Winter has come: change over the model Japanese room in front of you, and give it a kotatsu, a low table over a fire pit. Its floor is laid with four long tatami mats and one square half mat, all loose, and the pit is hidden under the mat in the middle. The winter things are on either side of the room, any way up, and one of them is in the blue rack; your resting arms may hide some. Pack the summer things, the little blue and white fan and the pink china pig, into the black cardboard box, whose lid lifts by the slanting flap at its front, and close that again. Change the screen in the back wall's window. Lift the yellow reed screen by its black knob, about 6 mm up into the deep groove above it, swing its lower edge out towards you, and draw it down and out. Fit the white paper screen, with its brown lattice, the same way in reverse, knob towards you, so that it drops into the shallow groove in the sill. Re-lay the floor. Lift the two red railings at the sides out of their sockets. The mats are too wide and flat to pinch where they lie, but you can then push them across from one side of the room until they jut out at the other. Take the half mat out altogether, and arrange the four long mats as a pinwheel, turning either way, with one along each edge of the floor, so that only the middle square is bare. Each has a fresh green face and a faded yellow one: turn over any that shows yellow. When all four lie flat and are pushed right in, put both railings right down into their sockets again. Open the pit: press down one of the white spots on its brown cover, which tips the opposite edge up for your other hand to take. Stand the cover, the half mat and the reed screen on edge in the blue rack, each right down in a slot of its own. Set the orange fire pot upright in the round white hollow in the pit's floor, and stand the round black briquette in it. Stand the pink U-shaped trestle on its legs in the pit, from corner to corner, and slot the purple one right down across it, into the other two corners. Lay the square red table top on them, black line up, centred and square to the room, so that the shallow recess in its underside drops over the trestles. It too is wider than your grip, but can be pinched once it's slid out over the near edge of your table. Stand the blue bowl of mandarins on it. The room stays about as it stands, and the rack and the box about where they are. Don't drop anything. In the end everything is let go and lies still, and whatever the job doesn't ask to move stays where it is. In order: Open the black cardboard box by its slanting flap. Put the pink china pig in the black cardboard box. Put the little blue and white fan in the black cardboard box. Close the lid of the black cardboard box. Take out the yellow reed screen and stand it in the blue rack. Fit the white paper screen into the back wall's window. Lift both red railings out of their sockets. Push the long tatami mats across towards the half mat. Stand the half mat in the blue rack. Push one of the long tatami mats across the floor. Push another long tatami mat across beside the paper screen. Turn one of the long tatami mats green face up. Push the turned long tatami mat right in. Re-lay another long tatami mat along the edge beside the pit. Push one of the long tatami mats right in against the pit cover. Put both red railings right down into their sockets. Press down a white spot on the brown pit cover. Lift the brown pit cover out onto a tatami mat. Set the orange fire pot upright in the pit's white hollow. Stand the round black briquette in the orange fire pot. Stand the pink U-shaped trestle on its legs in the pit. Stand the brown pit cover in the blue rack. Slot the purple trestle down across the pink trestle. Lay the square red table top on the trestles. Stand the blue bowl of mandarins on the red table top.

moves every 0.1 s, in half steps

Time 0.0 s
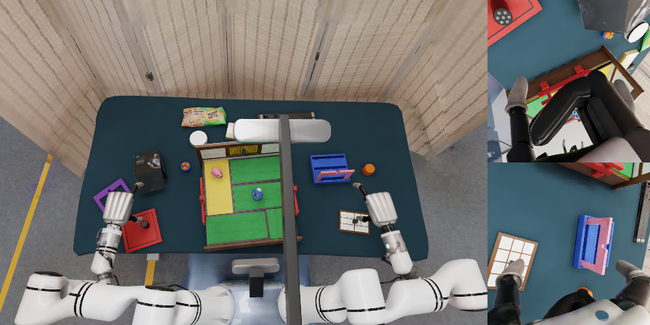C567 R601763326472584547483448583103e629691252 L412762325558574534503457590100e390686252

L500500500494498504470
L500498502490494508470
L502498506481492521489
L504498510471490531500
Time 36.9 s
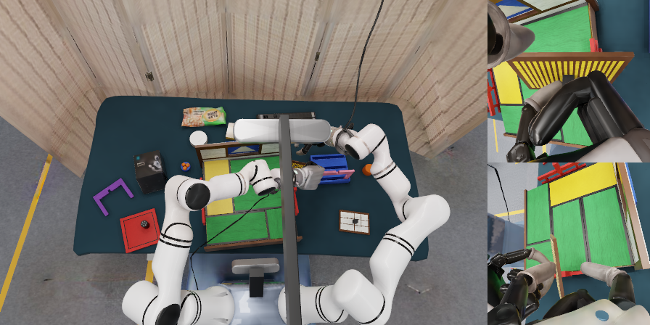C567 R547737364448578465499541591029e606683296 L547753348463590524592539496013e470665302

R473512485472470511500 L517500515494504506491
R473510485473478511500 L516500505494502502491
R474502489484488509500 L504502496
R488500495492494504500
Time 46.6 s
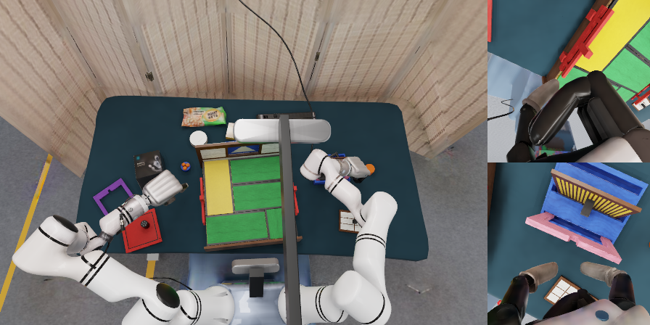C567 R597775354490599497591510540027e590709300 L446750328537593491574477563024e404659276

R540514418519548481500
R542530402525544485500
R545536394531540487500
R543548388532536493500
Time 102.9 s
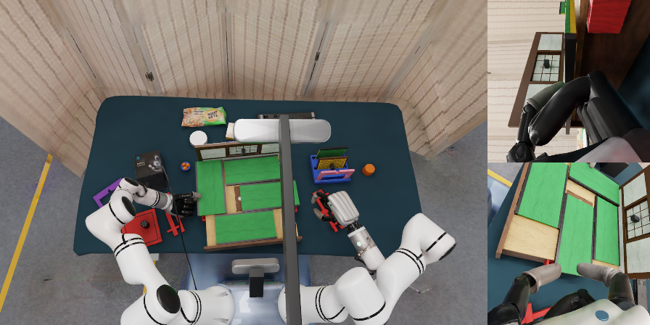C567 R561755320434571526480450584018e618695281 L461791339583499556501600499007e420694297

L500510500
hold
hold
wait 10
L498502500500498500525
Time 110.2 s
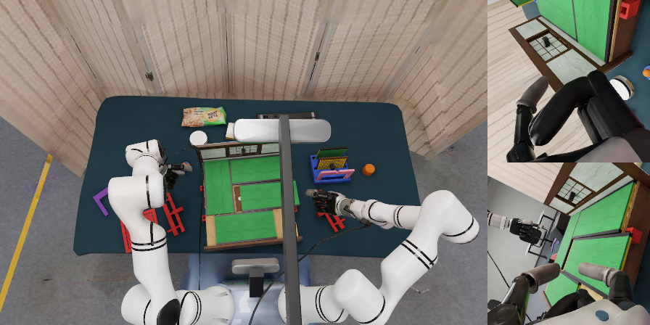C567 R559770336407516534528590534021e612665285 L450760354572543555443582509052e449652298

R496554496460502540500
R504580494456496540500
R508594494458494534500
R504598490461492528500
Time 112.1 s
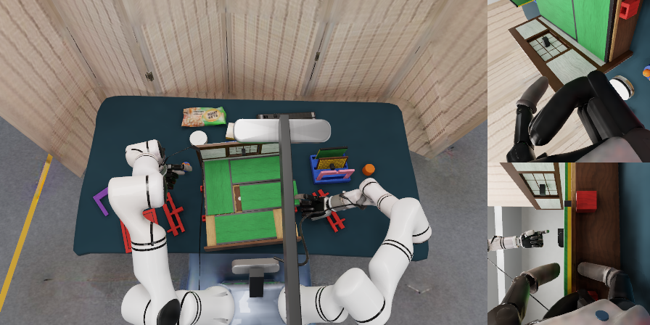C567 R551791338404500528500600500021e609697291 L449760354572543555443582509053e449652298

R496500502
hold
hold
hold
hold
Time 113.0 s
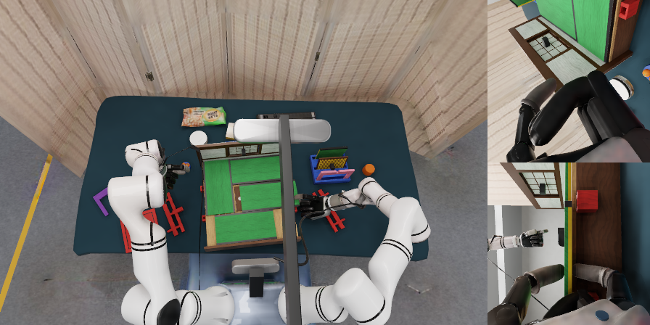C567 R551791338404500527500600500007e609697292 L449760354571543555443582509030e449652298

hold
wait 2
R502488500 L510494494500506498500
R502474500 L519488489500510498500
R484438499508490502498 L539474474502522500500
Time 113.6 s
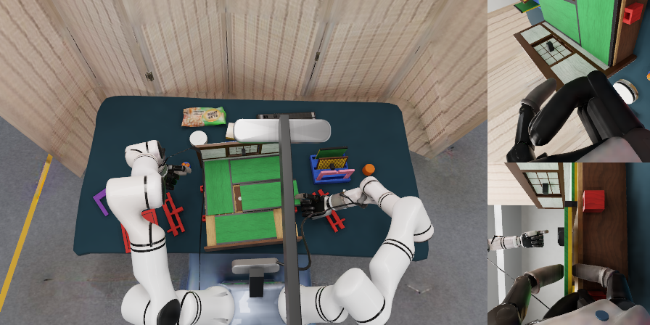C567 R551788337403500526500600501007e609694292 L452758351575543550444582512030e449649297

R468408499516480505498 L558460462502534500500
R448394502526468505498 L574446453502542498500
R436396499532460507498 L582440446502548498500
R428404499534458509498 L587440444502550496500
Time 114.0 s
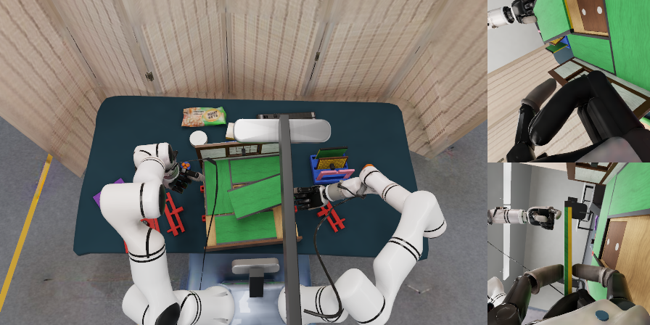C567 R540768337400493500493598520007e610683292 L467748341587542524452582530030e452640289

R428414497534458509498 L587440442502550496500
R424422495534456509498 L578448447502544498500
R422428493532456511498 L574458451502538498500
R426438495532458509498 L552474464500526500500
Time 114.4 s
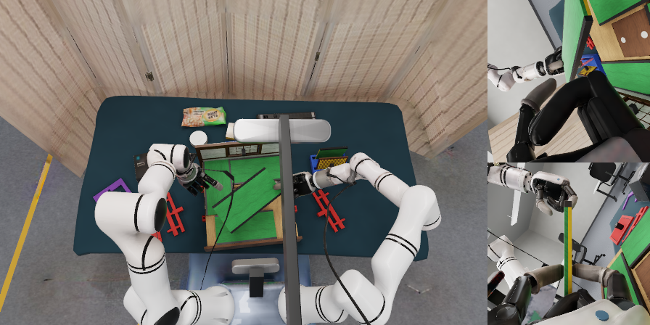C567 R525753335406491466478589539007e606680296 L482738330591541498464583544030e454634283

R430446495530460507498 L531486477500516500500
R450460496520472507498 L512494491500508500500
R466474497512482505498 L506498496
R484490497506492502498
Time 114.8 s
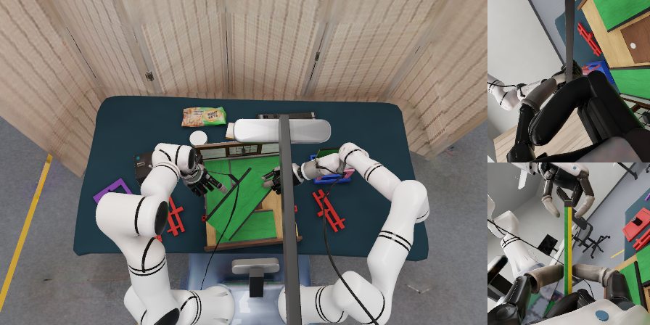C567 R516746335414494449467583545007e601679299 L485737328591540493467583545030e455633281

R492492500
R498496500
R498496498
hold
hold
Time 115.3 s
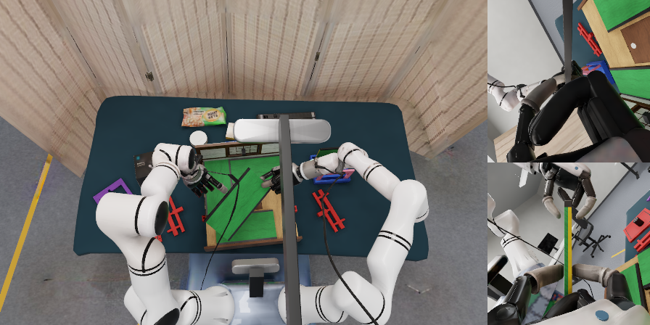C567 R516746335415494448467582546007e601679299 L485737328591541493467583546030e455633281

hold
hold
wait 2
L504504496
L508508492
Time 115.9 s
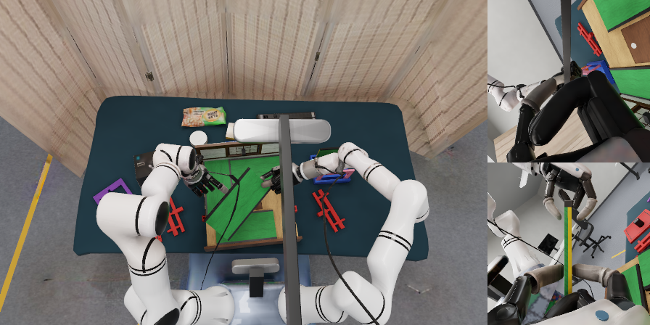C567 R515746335415494448466582546007e601679299 L486737328591541493467583546030e455633281

L519516483502498500500
L527524477
L521520481
L512512491
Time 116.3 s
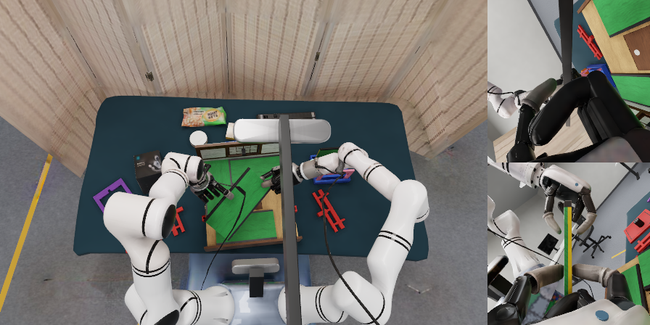C567 R515746335415494448466582546007e601679299 L490741324591541494467582546030e458632281

L504506496
L500504496
hold
hold
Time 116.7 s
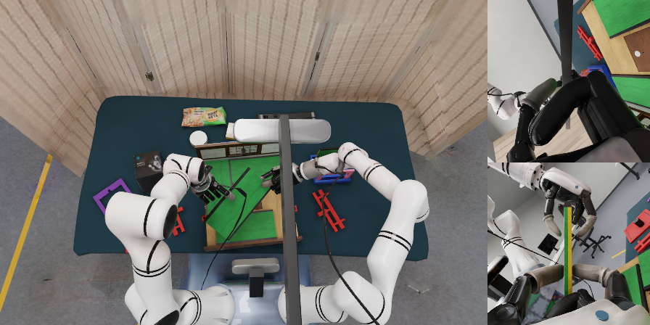C567 R515746335415494448466582546007e601679299 L490741324591541494467582546030e459632281

hold
L498500500500500500471
L500500500500500500471
hold
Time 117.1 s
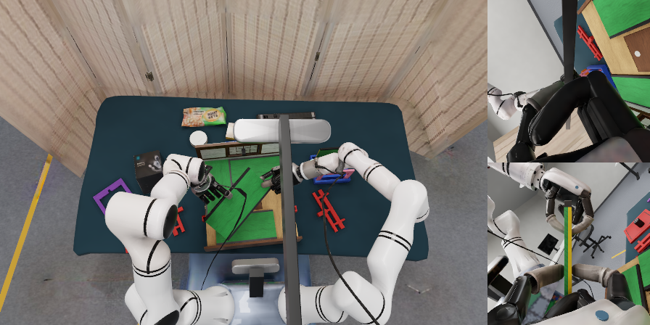C567 R515745335415494448466582546007e601679299 L490742324591541494467582546007e459632281

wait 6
R500500500500500500527
R500502502500500500527
R502502502500500500514
hold
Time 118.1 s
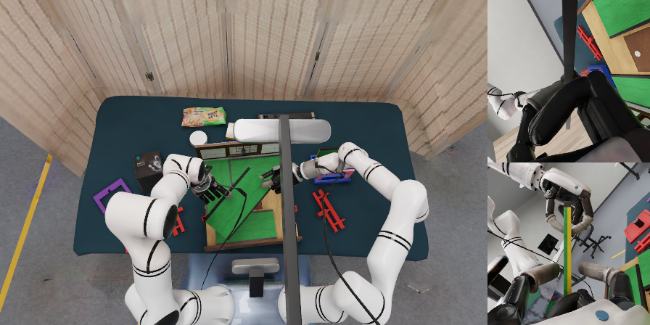C567 R516746335415494448466582546022e601680299 L490742324591541494467582546007e459632281

R510500506
R519500515
R533484513
R544466506498504502500
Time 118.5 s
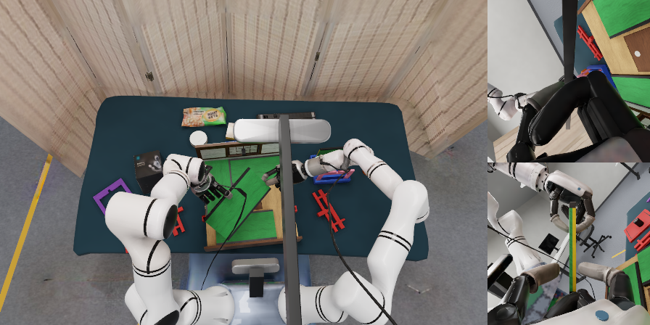C567 R520743337415493449466582546022e603678297 L490742324591541494467582546007e459633281

R541438474498514504500
R531420437498520506500
R554474448496532506500 L510504506500496496497
R583538478492546504500 L521510513502490490497
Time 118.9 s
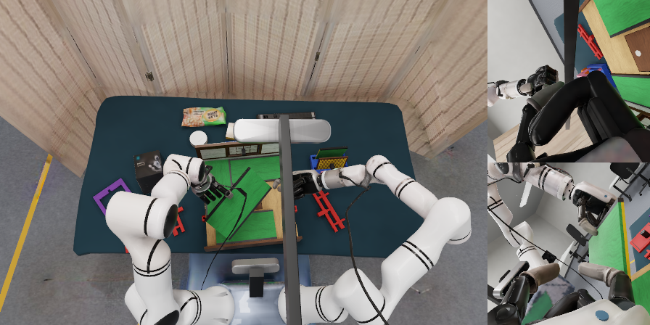C567 R530735327407488465471582549022e615669283 L492742325592539496467583546007e459633282

R601568488488548501500 L549520528507480478497
R600566492488544501500 L571530535509472470497
R586578496488544503500 L584536542512466462497
R570588493488546509500 L590540546512462460497
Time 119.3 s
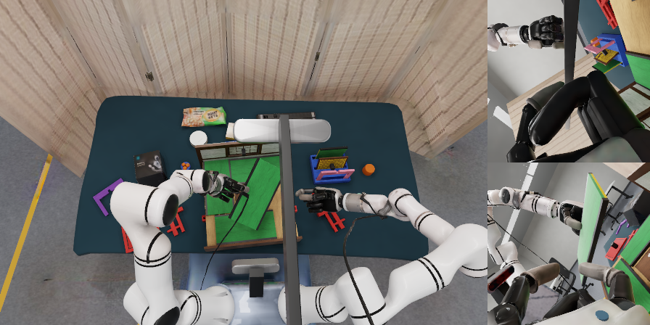C567 R549750326401484497485586549022e625675269 L507748333597516518477585547007e457640289

R524590497489534512500 L582540546510464462497
R488588507494520510500 L578536541510468464497
R476560509498508506500 L553526528507476474497
R486540505500506502500 L533518513503484484497
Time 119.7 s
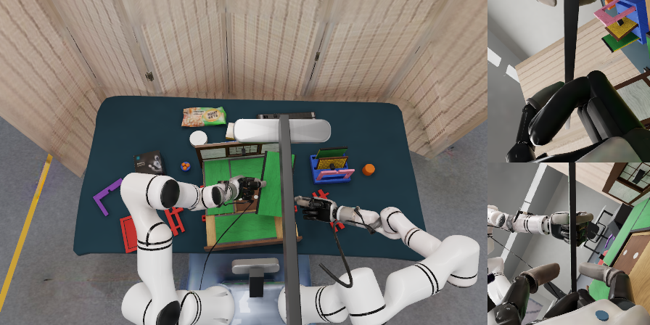C567 R548765327403478511486587548022e627689266 L521754340592494538486587548007e454653299

R494518502 L516508509500492492497
R500508500 L506502502
L500498504
hold
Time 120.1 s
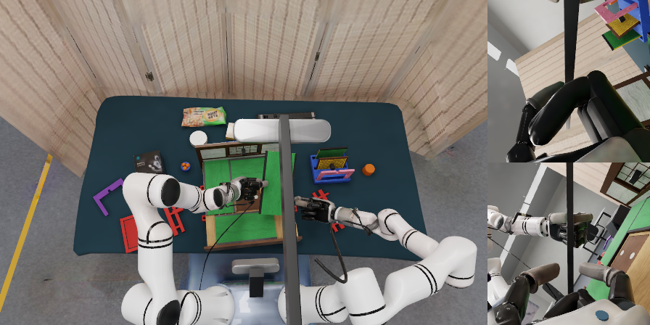C567 R547766327403478512487587548022e626692265 L522755341591492540487587548007e454655300

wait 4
R492500500
R486498499
R468496497
R456496498500502500500
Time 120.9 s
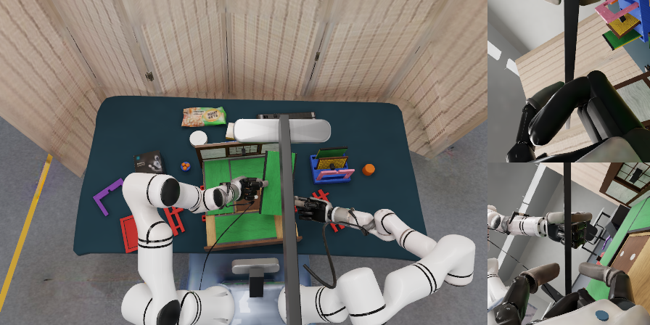C567 R543766327403479513487587548022e626692267 L522755341591492540487587548007e454655300

R462496498
R478496499
R490498500
R494498500
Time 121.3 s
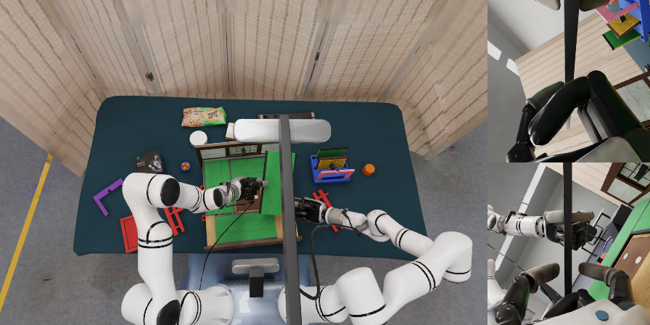C567 R539765327403479513488586549022e625692268 L522755341591492540487587548007e454655300

hold
hold
R500500500500500500474
R500500500500500500474
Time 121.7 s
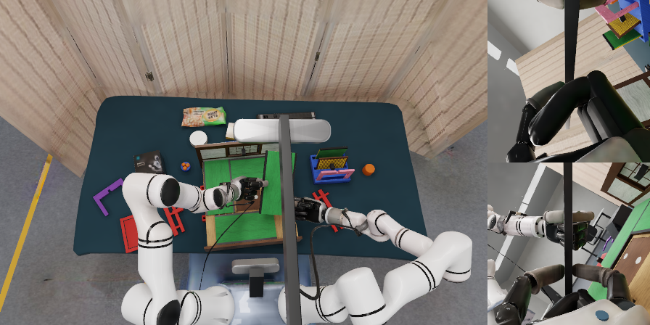C567 R539765327403479513488586549007e625692268 L522755341591492540487587548007e454655300

hold
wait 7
L500500500500500500522
L500500500500500500522
L498500500500500500511
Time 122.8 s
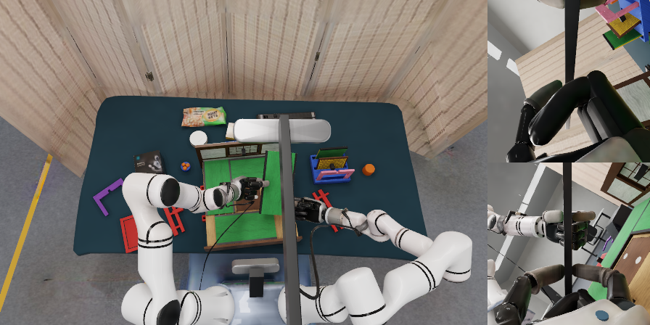C567 R539765327403479513488586549007e625692268 L522755341591492540487587548017e454655300

L498500500500500500505
L488498499
L480498499
L452496500502502504500
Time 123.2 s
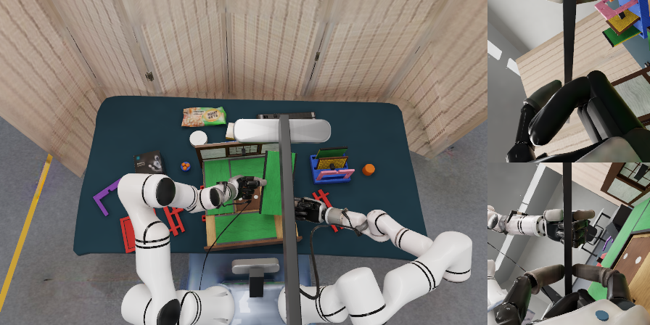C567 R539765327403479513488586549007e625692269 L519754341592492539487586549018e450655300

L430494499506504506500
R506506494494498498498 L406498506519508515500
R512512491488496495498 L394502507531514523500
R529526479476492491498 L385504509537514528500
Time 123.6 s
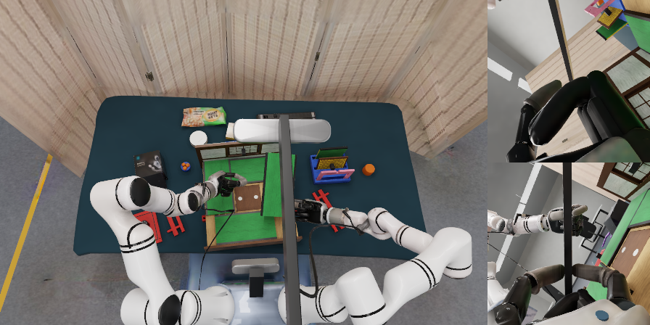C567 R541768325402482513489590542007e624689272 L500754342596498529481574564018e437653297

R539540470464488488498 L383504509537514528500
R548548464459484486498 L386506507537516528500
R550550460457482484498 L386506507537516528500
R546552462459484484498 L386506507535514528500
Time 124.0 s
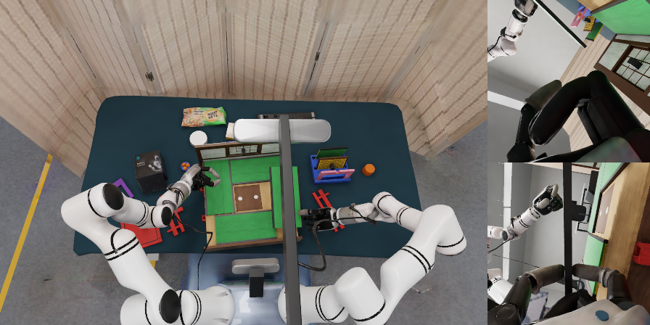C567 R552778318400495507496599513007e618683283 L477754344598512518478549585018e424656292

R540556464463484486498 L386506507537514528500
R519544475478490495498 L398506506533514525500
R503530488494496500498 L408506504527512521500
R498514496 L436504501519508515500
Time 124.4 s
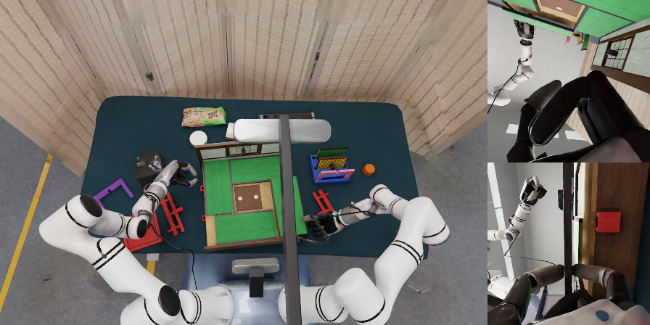C567 R555786315400500501500600500007e613688289 L459755345596524512481526595018e413660287

R502506498 L458506500512504511500
L484504499504502504500
L494504498
L500502496
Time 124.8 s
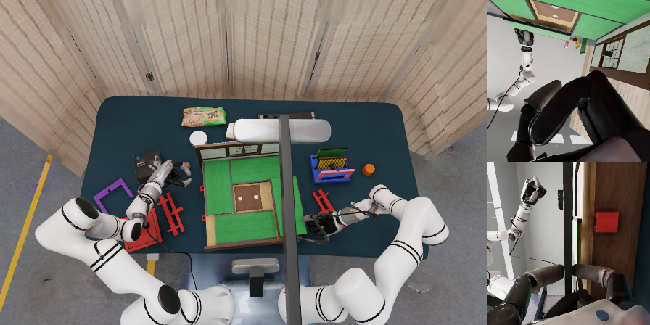C567 R555786315400500501500600500007e613688289 L454755346595527512482521596018e411661286

L498502498
L498502498
L500502498
L498502498
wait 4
R500506498498500500498
R500514496496502500498
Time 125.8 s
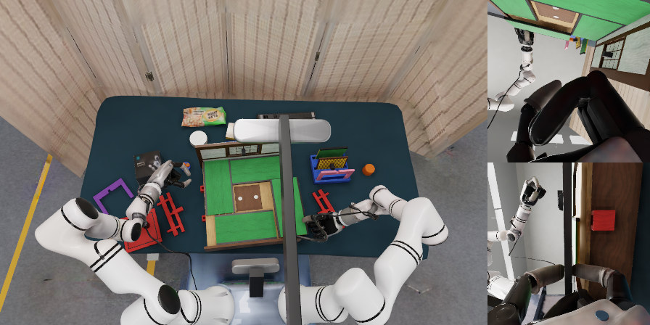C567 R556787314400500502500600499007e613689289 L454755345595527512482521596018e411661286

R500518498
R500516500
R500516500
R500516500
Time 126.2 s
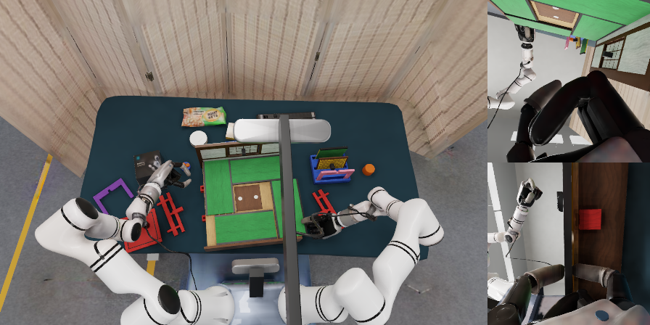C567 R556791314400500502500600498007e612692289 L454755345595527512482521596018e411661286

R500508500
hold
hold
hold
R502502500500500500540
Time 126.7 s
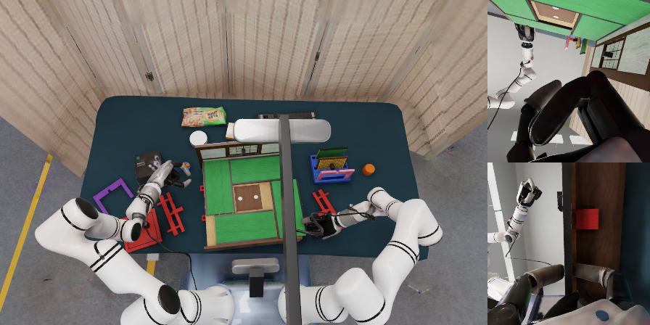C567 R556791314400500502500600498012e612693289 L454755345595527512482521596018e411661286

R502502500500500500540
R502502500500500500540
R502500502500500500523
R514498503500500500511
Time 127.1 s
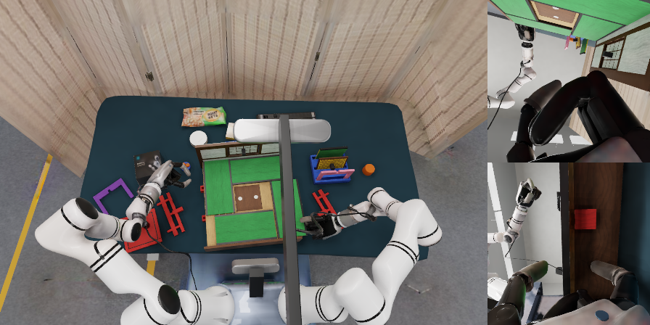C567 R556792314400500502500600498052e612692289 L454755345595527512482521596018e411661286

R526498503
R534488509503502484500
R535478516503502468500
R521468523508500452500
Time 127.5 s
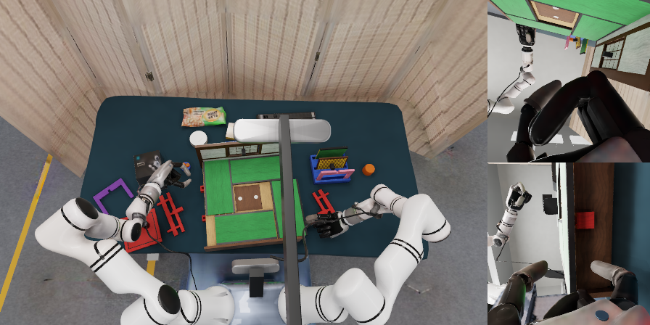C567 R563789316401516505516599498052e609682292 L454755345595527512482521596018e411661286

R505464524508500444500
R491460524510496444500
R491464526511494442500
R485466523511494442500
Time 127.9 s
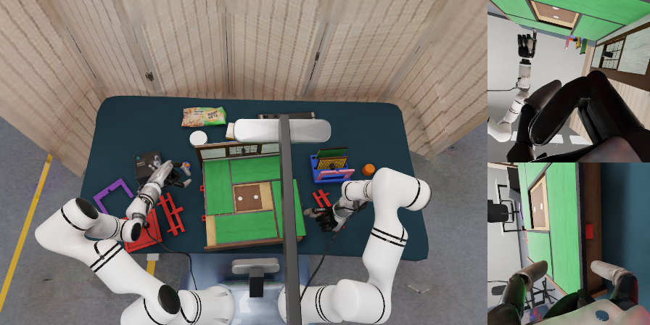C567 R562783320417554509555584500052e583658301 L454755345595527512482521596018e411661286

R481466523509494442500
R477498511504494464500
R474530501503494486500
R472528495
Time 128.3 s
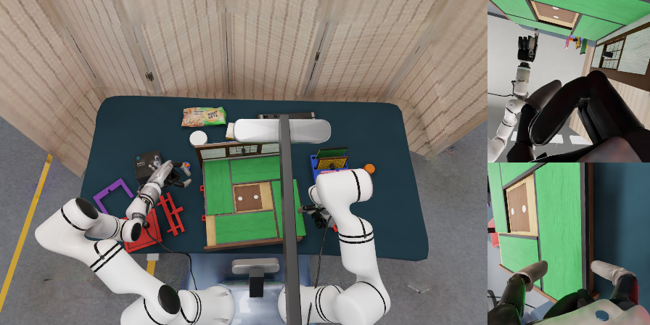C567 R557784321430571510571570504052e555655302 L454755345595527512482521596018e411661286

R460508498
R454500500
R454500498
R458498498
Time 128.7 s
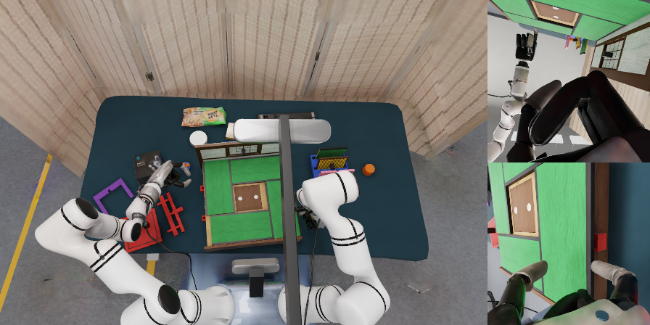C567 R549784321430571510572570504052e549656301 L454755345595527512482521596018e411661286

R464498498
R478500499
R490500500
hold
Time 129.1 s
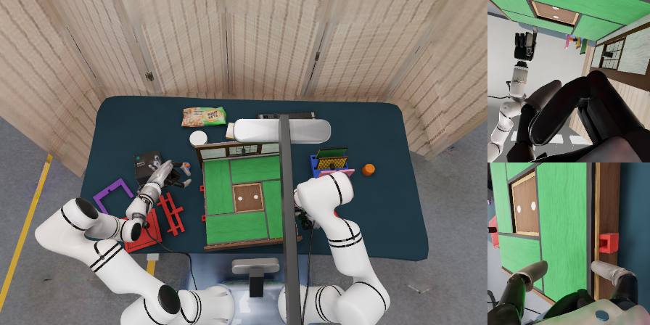C567 R546784321430571510572570505052e546656300 L454755345595527512482521596018e411661286

hold
hold
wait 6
R512490503500500500480 L498510498500500506514
R522480503500500500480 L494518494499498514514
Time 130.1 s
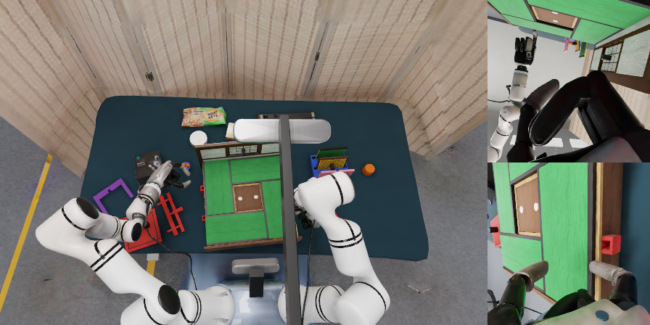C567 R546783321430571510571570505044e548655300 L453757345594531512481520596026e412662287

R524462501504484506492 L491538486497496528508
R518450499509468512500 L485556481494494540500
R508460506515462517500 L485566477492492546500
R502476506519456521500 L483568475494492550500
